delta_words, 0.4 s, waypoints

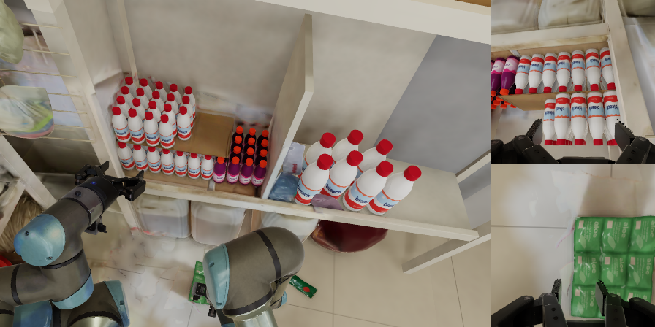R 61 1360 213, 0 100 0, 15 0 99, 44. L -209 740 421, 20 54 82, -97 0 24, 87. Camera 1469, 11 84 53, 99 -13 0

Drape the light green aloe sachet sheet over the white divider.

R left 3 down 13 cw 1 close 1
